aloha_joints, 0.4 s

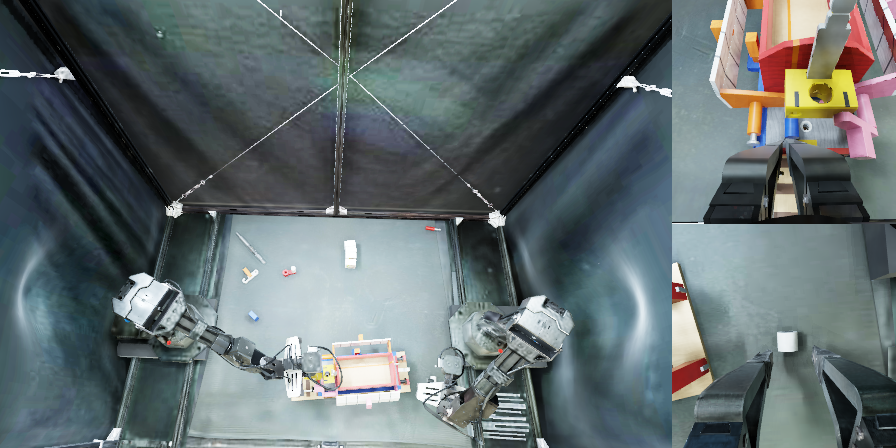R joints 54 5 44 -14 63 160, -142 -312 28, 42 -4 -91, -12 -99 -1, 30. L joints -24 6 36 68 20 -90, -112 44 81, 6 -67 -74, -100 -10 1, 0. Camera -229 15 1235, 45 -1 -89, 2 -100 2
[-0.414, 0.108, 0.635, 1.183, 0.349, -1.566, 0.00, 0.934, 0.092, 0.768, -0.238, 1.095, 2.798, 0.48]

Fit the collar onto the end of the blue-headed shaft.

[-0.414, 0.108, 0.635, 1.183, 0.349, -1.566, 0.00, 0.917, 0.126, 0.806, -0.256, 1.038, 2.805, 0.47]
